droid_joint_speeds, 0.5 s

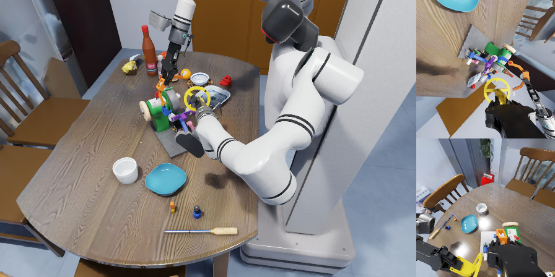R joints 74 70 -122 -83 -92 -74 199, 433 -54 291, 30 35 -89, 64 -77 -9, 24. L joints -26 -64 142 109 18 19 154, 297 12 256, 27 -90 -34, 72 -5 69, 18. Camera 158 725 807, 11 -70 -71, -99 -15 -1

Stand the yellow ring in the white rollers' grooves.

[0.00, 0.00, 0.00, 0.00, 0.00, 0.00, 0.00, 1.00, 0.37, -0.82, -0.08, -0.14, -0.29, -0.57, -0.32, 1.00]
